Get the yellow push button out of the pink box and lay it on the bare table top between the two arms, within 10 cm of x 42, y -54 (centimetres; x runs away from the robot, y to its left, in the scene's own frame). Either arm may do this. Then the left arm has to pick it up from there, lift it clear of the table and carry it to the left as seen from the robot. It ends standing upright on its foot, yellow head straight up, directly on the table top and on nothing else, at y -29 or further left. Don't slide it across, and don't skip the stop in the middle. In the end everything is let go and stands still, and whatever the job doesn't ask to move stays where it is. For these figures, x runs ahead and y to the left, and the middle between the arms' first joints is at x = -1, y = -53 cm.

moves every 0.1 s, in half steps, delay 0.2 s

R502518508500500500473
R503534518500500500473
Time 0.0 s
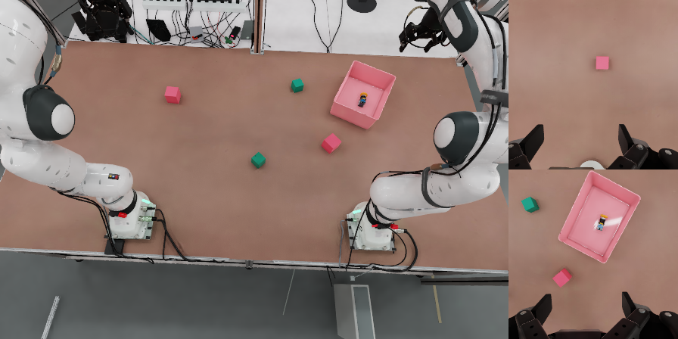C567 R646679439498600500600502501089e634628323 L384668453498600506600503491089e371628336

R508572536500504500474
R511602552500508500490
R513634565500514500500
R516654573500522498500
R516664577500528498500
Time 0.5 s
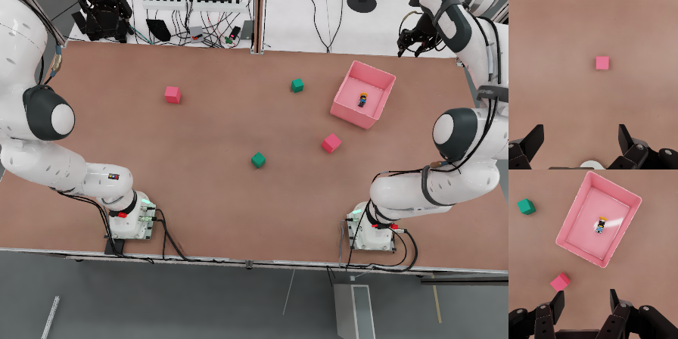C567 R647691445498600500600502500062e635629328 L384668453498600506600503491089e371628336

R516666577500530498500
R518664573500530498500
R517662571500530498500
R517662567500532498500
R515662563502532496500
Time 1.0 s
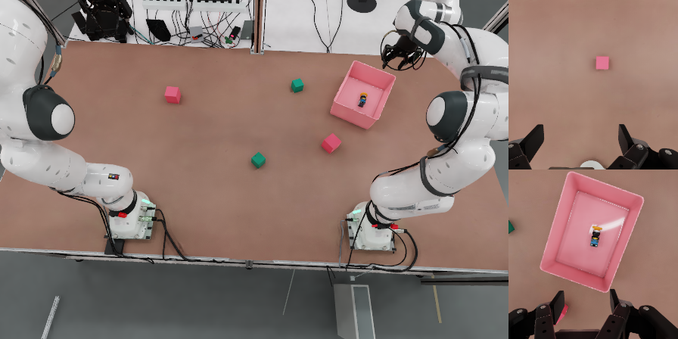C567 R650723460498600499599501484062e636633343 L384668453498600506600503491089e371628336

R513664555502530496500
R510666550502528498500
R508658538500522498500
R507646530500516498500
R503622522500510498500
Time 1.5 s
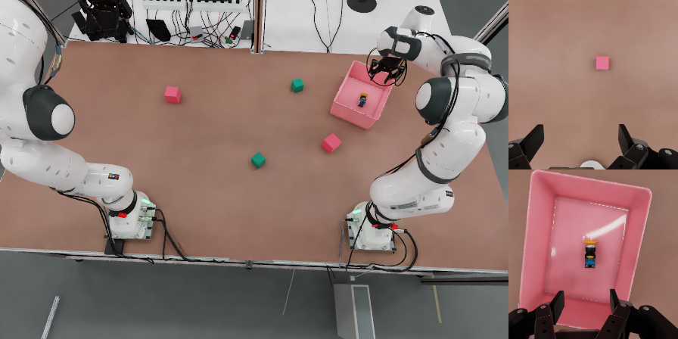C567 R652755470499600499595500469062e638641359 L384668453498600506600503491089e371628336

R501600518502508498500
R499570514502506498500
R499546512502506500500
R496522510
R496504510
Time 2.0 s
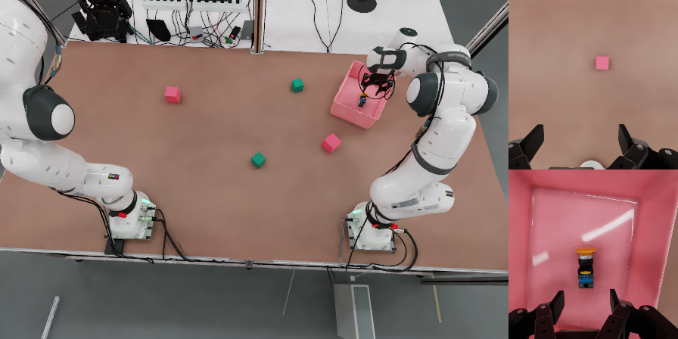C567 R653776471500600498594500466062e639649369 L384668453498600506600503491089e371628336

R496496510
R496492510
R496494510
R496494508
R496496504
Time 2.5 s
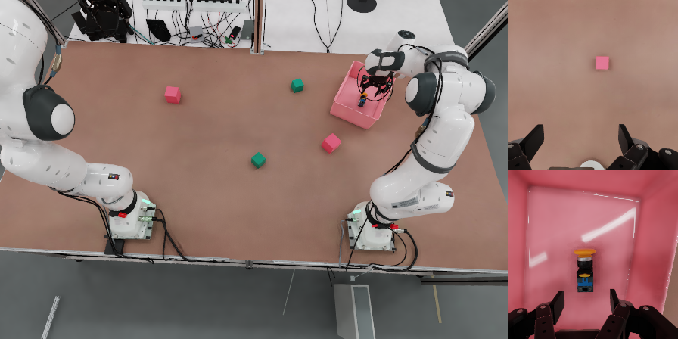C567 R653777472500600499594500465062e640650371 L384668453498600506600503491089e371628336

R496498502
hold
hold
hold
hold
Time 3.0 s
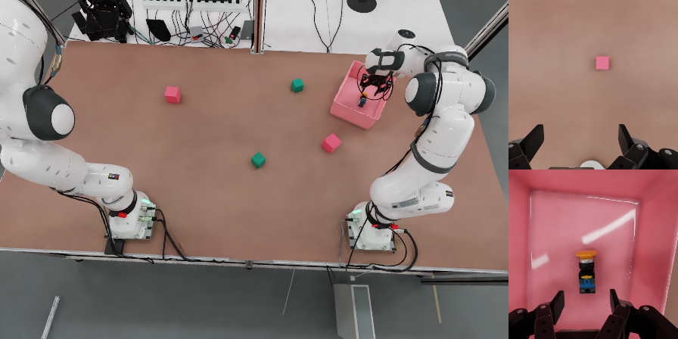C567 R653776473500600500593500464062e639651371 L384668453498600506600503491089e371628336

hold
R500518500
R498536502
R496566504500498500500
R496590504
R496596504
R498590504
R498568504
R498546506
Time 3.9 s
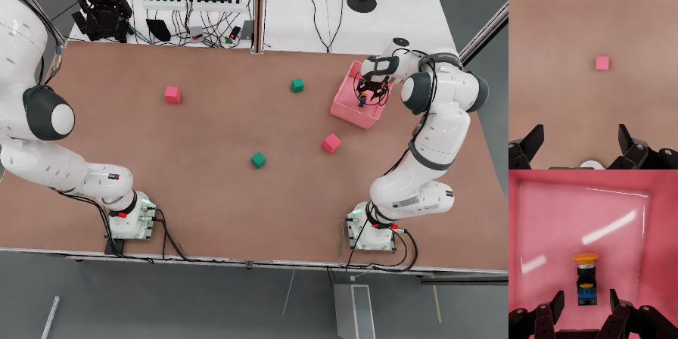C567 R652790473500600500593500464062e640655375 L384668453498600506600503491089e371628336

R498524506
R498508506
R498502506
R498500504
hold
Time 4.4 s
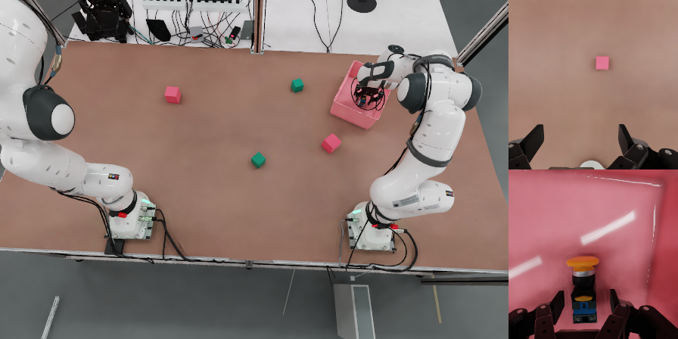C567 R652795473500600500593500464062e640659379 L384668453498600506600503491089e371628336

hold
R498502500500496500460
R498502500500496500460
R498502500500498500460
R500502500500498500460
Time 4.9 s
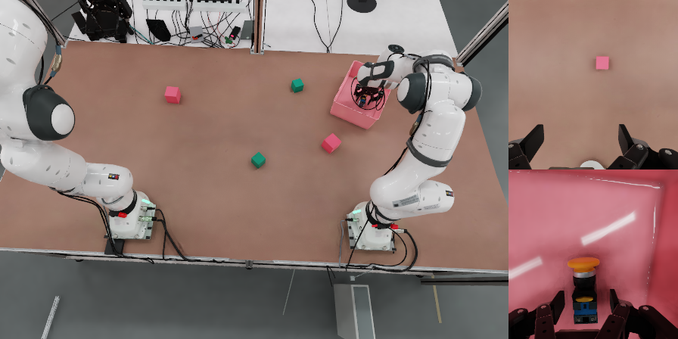C567 R652795473500600500593500464044e640659379 L384668453498600506600503491089e371628336

R500502500500498500471
R500502500500498500471
R500502500500498500471
hold
hold
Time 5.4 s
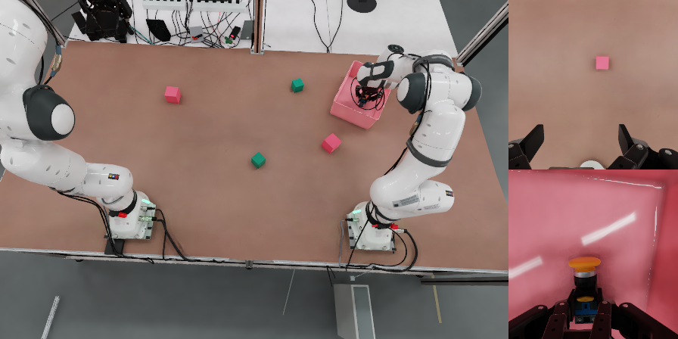C567 R652795473500600500593500464029e640659379 L384668453498600506600503491089e371628336

hold
R500484500
R500464500
R500422500
R500380498
R496334490
